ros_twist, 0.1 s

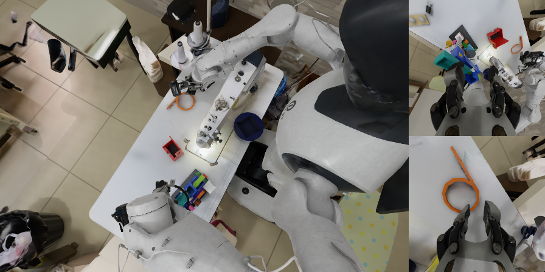R 567 -64 67, 41 21 -88, 75 -63 20, 31. L 327 393 375, 17 -10 -98, 70 -69 20, 52. Camera 237 308 1017, 12 -21 -97, -87 -50 0

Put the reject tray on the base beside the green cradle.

right_twist: {linear: {x: 0.000, y: 0.000, z: 0.000}, angular: {x: 0.00, y: 0.00, z: 0.00}}
right_gripper: {position: 0.032}
left_twist: {linear: {x: 0.046, y: -0.057, z: -0.040}, angular: {x: 0.19, y: -0.22, z: -1.19}}
left_gripper: {position: 0.052}
